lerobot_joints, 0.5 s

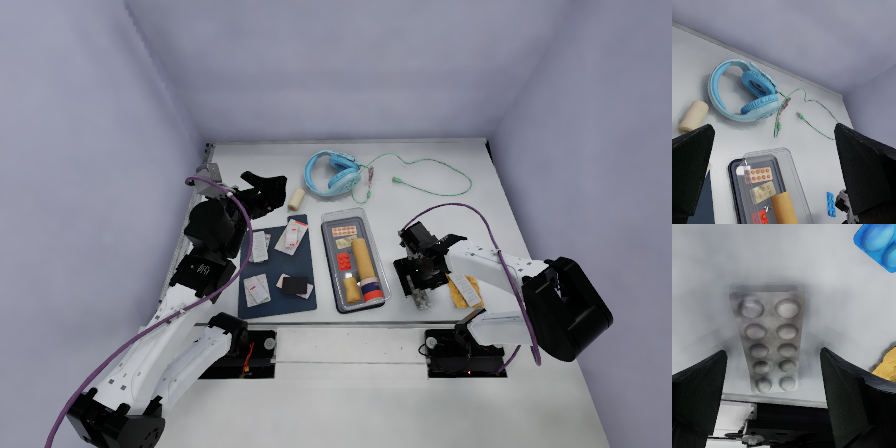R joints 32 78 34 -39 2 16, 151 -207 14, 12 3 -99, 27 -96 0, 76. L joints -21 43 40 3 -11 -39, 304 200 320, 98 -17 -1, -13 -77 62, 96. Camera -114 37 846, 51 0 -86, 0 -100 0
{"right_j1.pos": 31.5, "right_j2.pos": 78.3, "right_j3.pos": 34.4, "right_j4.pos": -39.1, "right_j5.pos": 2.2, "right_j6.pos": 15.8, "right_grip.pos": 79, "left_j1.pos": -21.0, "left_j2.pos": 43.0, "left_j3.pos": 39.8, "left_j4.pos": 3.2, "left_j5.pos": -10.8, "left_j6.pos": -38.6, "left_grip.pos": 100}

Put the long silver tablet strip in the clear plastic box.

{"right_j1.pos": 31.9, "right_j2.pos": 79.0, "right_j3.pos": 34.5, "right_j4.pos": -38.6, "right_j5.pos": 2.2, "right_j6.pos": 16.1, "right_grip.pos": 60, "left_j1.pos": -21.0, "left_j2.pos": 43.0, "left_j3.pos": 39.8, "left_j4.pos": 3.1, "left_j5.pos": -10.8, "left_j6.pos": -38.6, "left_grip.pos": 100}
